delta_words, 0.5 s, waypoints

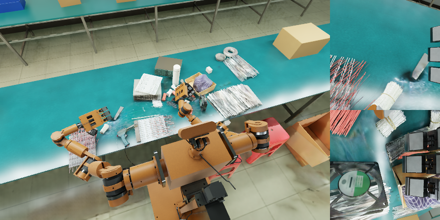R 213 1231 946, 63 75 -19, -66 39 -65, 46, tips -135 -50 133, -145 -105 131, -121 -131 129, -100 -158 116. L -521 1146 631, -49 84 25, 16 -19 97, 96, tips -132 48 138, -189 155 122, -164 185 119, -136 209 108. Camera 1281, 1 83 56, 100 -1 0

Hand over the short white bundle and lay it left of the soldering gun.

R left 5 down 23 near 1 ccw 1 close 1t501499500i500500500r501501500 L down 2 near 1 tipaway 0 close 1t500500500i500500500r501500500
